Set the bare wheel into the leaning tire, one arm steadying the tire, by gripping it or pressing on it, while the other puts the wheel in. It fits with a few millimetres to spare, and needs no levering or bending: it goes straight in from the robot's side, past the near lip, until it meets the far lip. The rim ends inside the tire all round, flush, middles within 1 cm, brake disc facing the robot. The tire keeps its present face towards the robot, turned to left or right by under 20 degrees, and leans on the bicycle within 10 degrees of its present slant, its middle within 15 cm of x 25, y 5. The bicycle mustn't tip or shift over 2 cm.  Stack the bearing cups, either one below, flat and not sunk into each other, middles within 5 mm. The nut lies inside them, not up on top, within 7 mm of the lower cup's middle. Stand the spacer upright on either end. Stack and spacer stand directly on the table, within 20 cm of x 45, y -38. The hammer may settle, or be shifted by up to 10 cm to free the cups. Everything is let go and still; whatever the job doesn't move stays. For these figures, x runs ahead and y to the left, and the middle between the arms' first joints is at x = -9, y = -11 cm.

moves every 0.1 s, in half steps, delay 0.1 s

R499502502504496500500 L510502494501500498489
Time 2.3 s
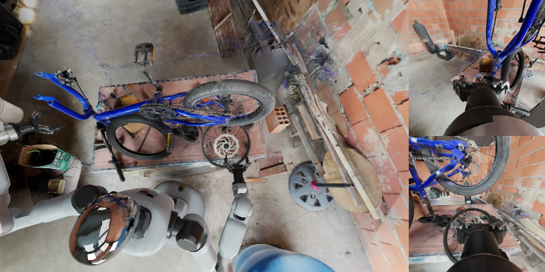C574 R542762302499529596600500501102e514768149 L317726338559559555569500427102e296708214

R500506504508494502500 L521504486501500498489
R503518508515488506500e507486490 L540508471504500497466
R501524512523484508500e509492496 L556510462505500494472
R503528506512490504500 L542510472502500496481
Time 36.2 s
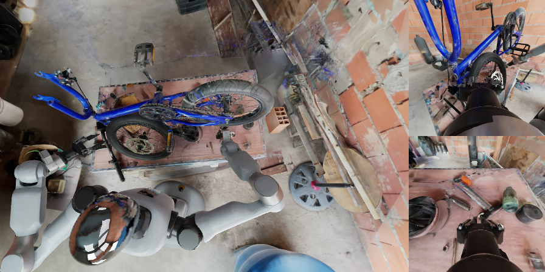C574 R525811350492577564599501511013e563693242 L368733313565542563570500428050e319715177

R501514512
R502514510
R501510507
R502508505
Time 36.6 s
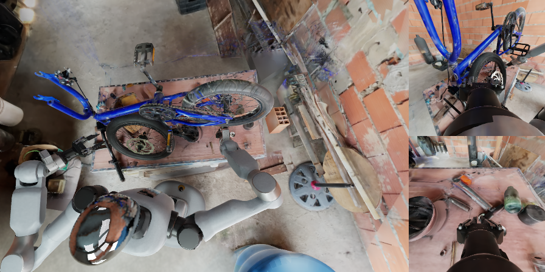C574 R525814353493577564599501511013e562695245 L368733313565542563570500428050e319715177

R501504503
hold
R500502500500502500494
R500502500500502500494
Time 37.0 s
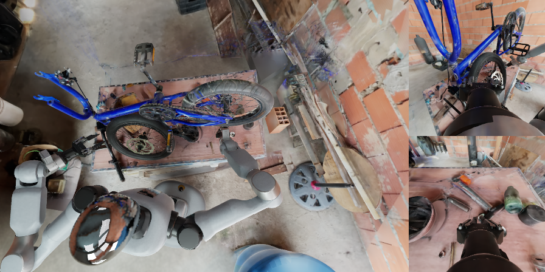C574 R526814353493577564599500510010e562695245 L368733313565542563570500428050e319715177

R498502499500500500492
R496500498500500500495
R498500499498500499495
R494500495
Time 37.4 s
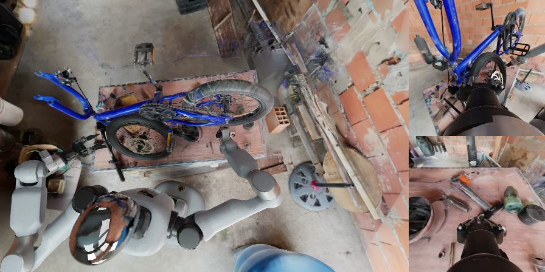C574 R526814353493577564599500510010e562695246 L368733313565542563570500428050e319715177

R490500493
R481500485
R476500481
R472500476
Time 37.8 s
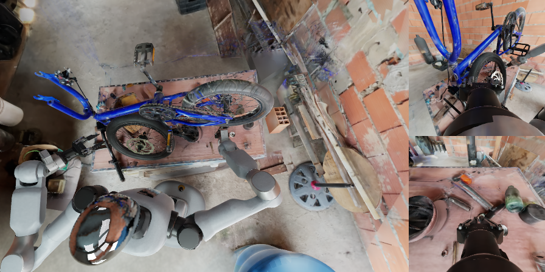C574 R522814351494577564599500510010e562695245 L368733313565542563570500428050e319715177

R475500475
R486494470
R497488467
R518482466
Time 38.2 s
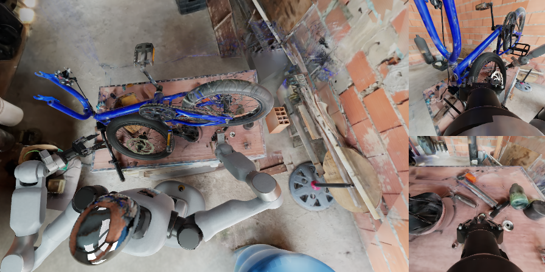C574 R519813344493577563599500511010e563694242 L368733313565542563570500428050e319715177

R528482467
R525488479
R524492485e513504466
R527492487e513504466
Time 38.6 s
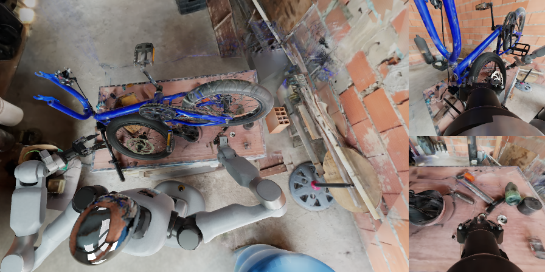C574 R523811340493577563599500511010e566693236 L368733313565542563570500428050e319715177

R531494489
R524494492
R522496493
R516496495
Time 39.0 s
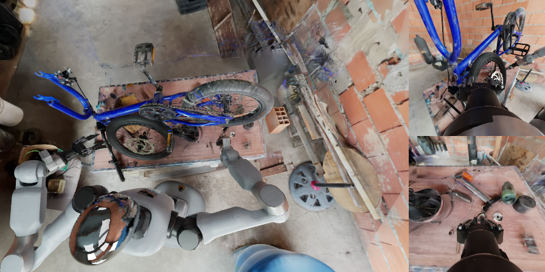C574 R526810338493577563599500511010e567693232 L368733313565542563570500428050e319715177

R516496495
R517496493
R520496492
R516496495
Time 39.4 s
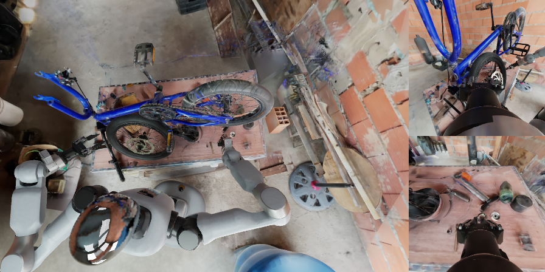C574 R529810337493577563599500511010e568693229 L368733313565542563570500428050e319715177

R510498498
R507498499
R507498499
R506498501
R504498500
R504498500
hold
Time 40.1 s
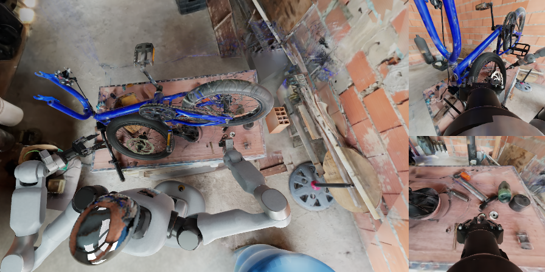C574 R530810337493577563599500510010e568693228 L368733313565542563570500428050e319715177

hold
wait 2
R507500504
R514500507
R528500515
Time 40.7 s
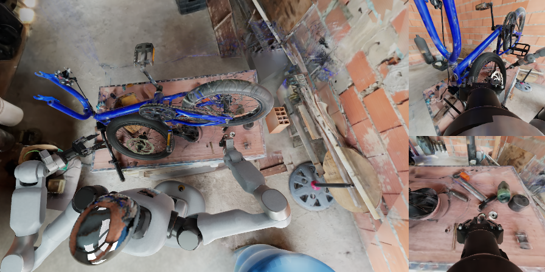C574 R531810337493577563599500510010e568693228 L368733313565542563570500428050e319715177

R539500520
R545500521
R543502521
R533506515
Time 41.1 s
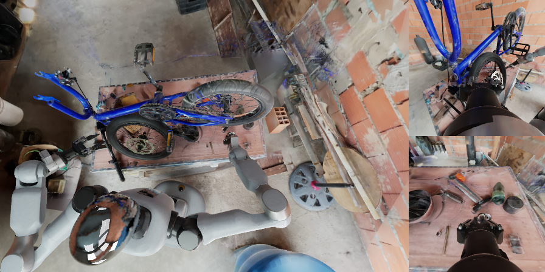C574 R539809341493577563599500510010e568693228 L368733313565542563570500428050e319715177

R524508510
R510510503
R504508502
R497506501
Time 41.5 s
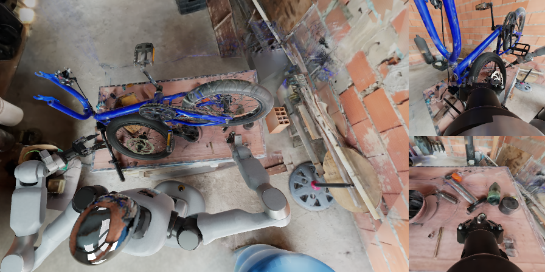C574 R543811342494577563600500510010e568693229 L368733313565542563570500428050e319715177

R496504503
R495502502
R496502500
R497500501502498501514
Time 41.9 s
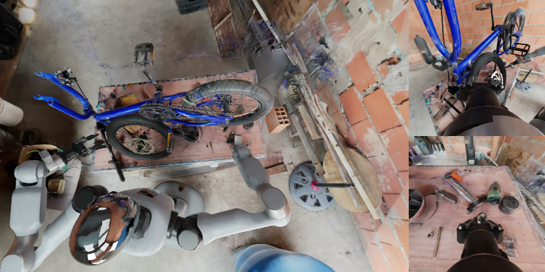C574 R542811342494577563599500510010e568694229 L368733313565542563570500428050e319715177

R497500501502498501507
R498502499
hold
hold
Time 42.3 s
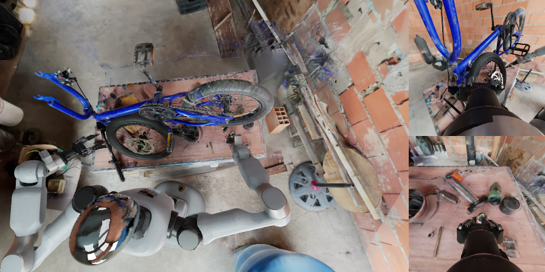C574 R542811342493577564599500511016e568693228 L368733313565542563570500428050e319715177

hold
R500496496
R502490492
R500478479
R498470470
R479474455
